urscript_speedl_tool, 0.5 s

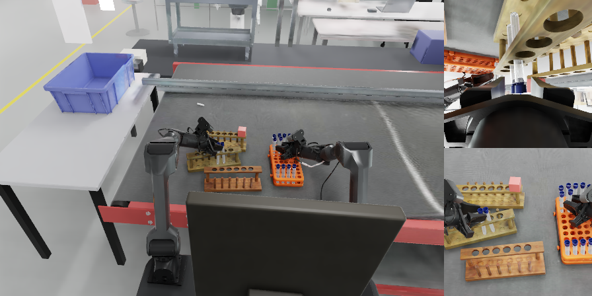R 270 862 1086, -66 33 68, -72 0 -70, 11. L -16 809 1027, 75 50 44, -50 0 86, 35. Camera 927, 0 63 78, 100 0 0

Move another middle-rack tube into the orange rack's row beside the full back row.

speedl(in_tool([-0.001, -0.001, 0.000, 0.00, 0.00, 0.00]), a=5) # right
rq_move(255) # right
speedl(in_tool([0.001, 0.000, 0.000, 0.00, 0.00, -0.01]), a=5) # left
rq_move(152) # left
